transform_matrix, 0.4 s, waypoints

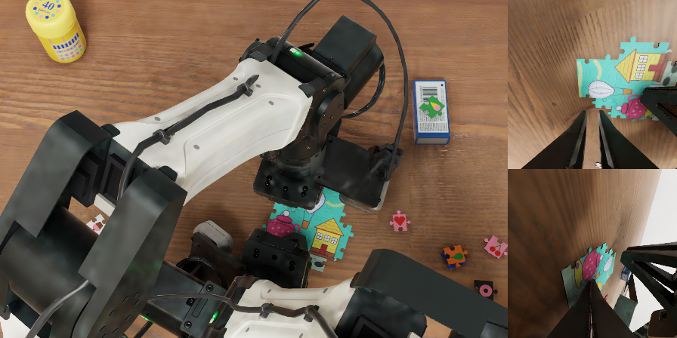R 279 16 12, 76 -28 -58, 57 -15 81, 0. L 344 13 32, 7 -1 -100, -96 27 -7, 14. Camera 5 1 850, 39 7 -92, 6 -100 -5
right matrix: 0.311 0.566 0.764 0.279 0.950 -0.151 -0.275 0.016 -0.040 0.811 -0.584 0.012; gripper: 0.000
left matrix: -0.268 -0.961 0.067 0.344 -0.963 0.268 -0.012 0.013 -0.007 -0.067 -0.998 0.032; gripper: 0.014

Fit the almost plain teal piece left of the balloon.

right matrix: 0.292 0.650 0.701 0.265 0.954 -0.146 -0.262 0.011 -0.068 0.745 -0.663 -0.014
left matrix: -0.268 -0.963 0.034 0.338 -0.963 0.267 -0.035 0.010 0.025 -0.042 -0.999 0.020; gripper: 0.000
